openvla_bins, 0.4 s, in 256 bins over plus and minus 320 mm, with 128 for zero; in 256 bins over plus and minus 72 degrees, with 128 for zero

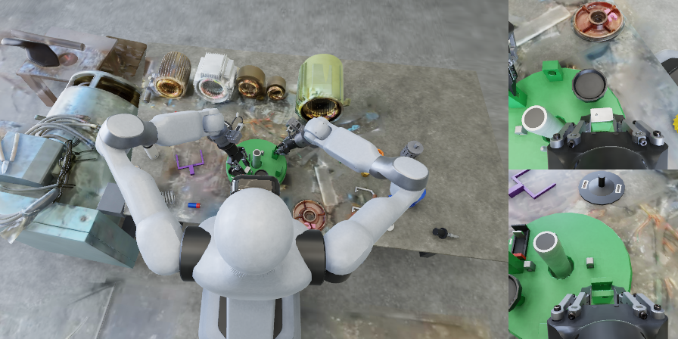R 100 -86 1390, -45 18 88, 50 -76 41, 31. L -31 8 1317, 43 62 66, -49 77 -41, 31. Camera 1291, 1 -46 -89

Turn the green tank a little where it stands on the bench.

129 130 127 128 131 133 0 126 127 129 128 131 133 0
